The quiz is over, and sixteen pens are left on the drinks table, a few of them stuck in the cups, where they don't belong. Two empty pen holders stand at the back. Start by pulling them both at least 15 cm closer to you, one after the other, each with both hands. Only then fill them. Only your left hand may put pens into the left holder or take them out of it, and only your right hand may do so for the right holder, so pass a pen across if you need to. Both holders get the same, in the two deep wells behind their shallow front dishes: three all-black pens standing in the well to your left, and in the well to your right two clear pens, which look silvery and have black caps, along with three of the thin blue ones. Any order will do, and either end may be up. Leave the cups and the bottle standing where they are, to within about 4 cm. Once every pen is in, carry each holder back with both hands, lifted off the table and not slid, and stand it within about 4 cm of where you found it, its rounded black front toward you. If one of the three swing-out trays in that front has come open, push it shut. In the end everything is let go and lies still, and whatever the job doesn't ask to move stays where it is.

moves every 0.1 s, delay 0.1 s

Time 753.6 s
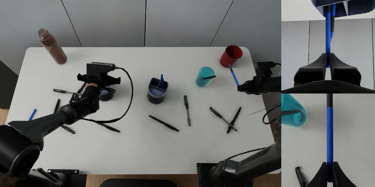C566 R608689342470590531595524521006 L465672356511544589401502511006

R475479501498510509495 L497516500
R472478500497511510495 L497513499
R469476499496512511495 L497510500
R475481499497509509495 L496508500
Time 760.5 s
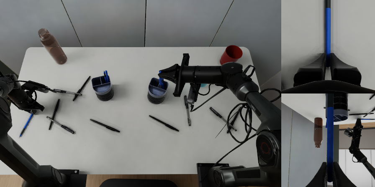C566 R519652338413543524473500404006 L377714320496599485404500529006

R510503523 L501500496499500500494
R511504520500499500495 L501499496499500500494
R509507514 L502495497
R507509508 L501490496
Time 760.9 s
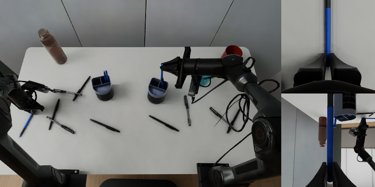C566 R521653346413542525473501404006 L377714320495599485404500529006

R504513503 L502483497
R503516501 L502477497
R503521500 L504470500502501499494
R503526499 L505466503503502500494
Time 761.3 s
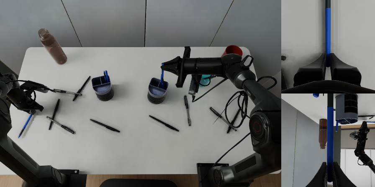C566 R522656348413542524474501403006 L378710319496599484404501528006

R504532499 L510463506506502499494
R505536500 L515462508507503498494
R505537501 L522462511509504498494
R505536501 L527464511509505497494
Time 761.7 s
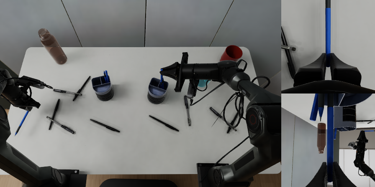C566 R522666347412542522476501403006 L380700321496599490404499529006

R505530501 L531467511510506496494
R505525501 L533469511511506496494
R504517501 L535471512512506496494
R504511500 L536473513513506496494
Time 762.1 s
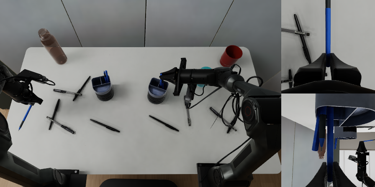C566 R522674347412542523475501403006 L388691324499600501406499533006

R504507499499501499519 L537474514514506496494
R504505499499501499519 L536474515515506496494
R509496498499501499513 L536475515515506495494
R514488496 L536476514515505495494
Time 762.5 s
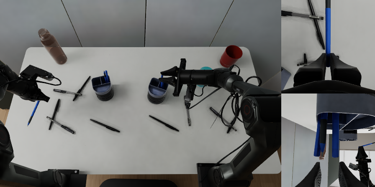C566 R522675348412542523475501403023 L399684327504599514407499537006

R523484495504500493500 L537477513515505495494
R528483494509498488500 L537477513515505496494
R529488494512496483500 L537477513515505496494
R529495495513496481500 L536477512516505495494
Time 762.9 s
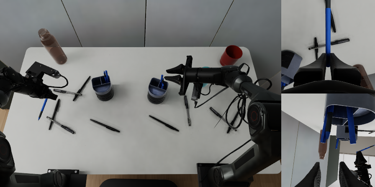C566 R529670347415547525477510403024 L410678330510596527409498541006

R528500498514497479505 L536477511516504495494
R528502499515497479505 L536477511516504495494
R528504500515497478505 L535476511516503494494
R528506499515496478500 L535476510516503494494
